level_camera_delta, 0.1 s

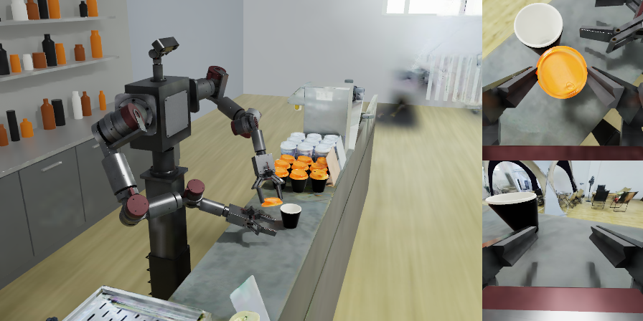R 136 841 1533, 94 33 -2, -2 0 -100, 81. L 130 802 1694, 21 86 -47, -91 0 -40, 73. Camera 884, 0 34 94, 100 0 0

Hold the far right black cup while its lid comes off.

R500500500500500500502 L474517516515502506494
